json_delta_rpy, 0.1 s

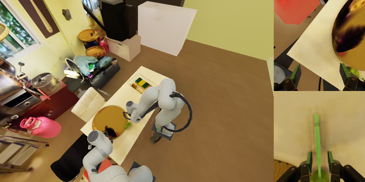R 309 -162 25, -12 2 -99, -98 13 13, 38. L 350 198 193, -1 1 -100, 67 -75 -1, 88. Camera 63 148 1184, 31 -48 -82, -85 -53 0

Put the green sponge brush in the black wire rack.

{"right": {"grip": 0.43}}
